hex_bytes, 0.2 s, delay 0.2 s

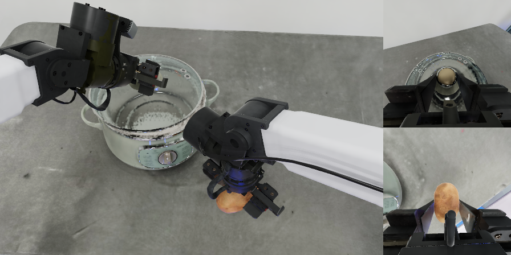R 88 536 262, 11 98 16, 70 4 -72, 52. L -93 410 463, 35 64 69, 89 -1 -45, 45. Camera 616, 0 79 62, 100 0 0

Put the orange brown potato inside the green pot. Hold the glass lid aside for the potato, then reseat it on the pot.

8317C977A85E829715A927A36BC78D89B80478AB84
